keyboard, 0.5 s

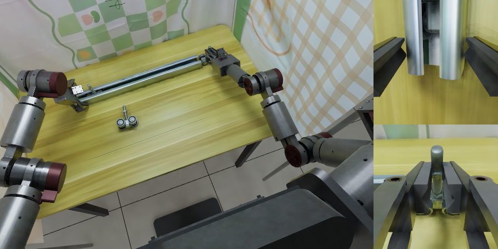R 99 882 717, -31 51 80, 93 0 36, 11. L -430 926 516, 3 93 37, 34 34 -88, 59. Camera 954, 0 92 39, 100 0 0

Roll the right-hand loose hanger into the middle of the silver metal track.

R> a16 s6 x11 L> x8
